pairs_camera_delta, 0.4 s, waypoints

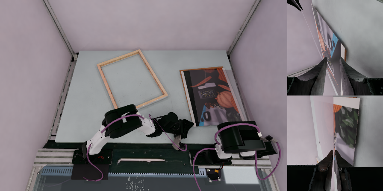R 515 155 932, 32 -59 74, 3 79 61, 3. L 263 169 954, 93 23 29, -37 44 82, 22. Camera 959, -2 -50 -87

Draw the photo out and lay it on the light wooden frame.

R: position x=-10 y=-38 z=-58 rotation rx=+7.9 ry=-5.5 rz=+1.5 grip=-3 | L: position x=-6 y=+26 z=+31 rotation rx=-1.4 ry=-3.6 rz=+2.4 grip=-1
